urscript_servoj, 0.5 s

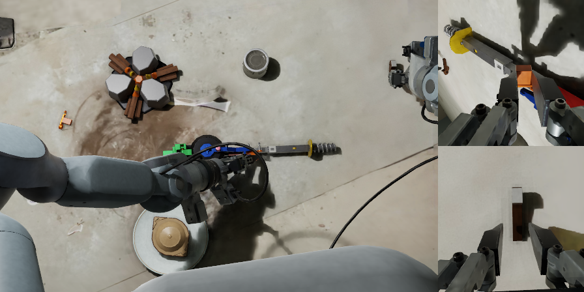R joints -32 36 -43 63 90 -21 12, 470 -465 37, 39 -4 -92, -12 -99 -1, 28. L joints 9 -71 104 -74 39 16 -10, 319 -90 31, 23 -69 -68, 6 71 -70, 15. Camera 117 19 1204, 20 -3 -98, -14 -99 0
servoj([-0.5595, 0.6211, -0.7424, 1.0961, 1.5622, -0.3624, 0.2008]) # right
rq_move(186) # right
servoj([0.1635, -1.2479, 1.8193, -1.2909, 0.6766, 0.2761, -0.1704]) # left
rq_move(218) # left

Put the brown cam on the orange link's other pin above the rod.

servoj([-0.5564, 0.6765, -0.7508, 1.0049, 1.5435, -0.3498, 0.1682]) # right
rq_move(185) # right
rq_move(255) # left
